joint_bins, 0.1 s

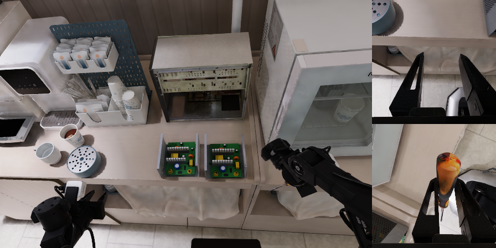R joints 31 106 -84 62 -29 101, 296 -251 107, 31 -36 -88, -92 -35 -18, 20. L joints 23 57 -37 17 -21 14, 224 358 168, 82 -2 -58, -3 -100 0, 38. Camera 0 6 845, 56 12 -82, 4 -99 -12

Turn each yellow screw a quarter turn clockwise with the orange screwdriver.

109 127 132 121 145 123 0 128 128 128 128 128 128 97
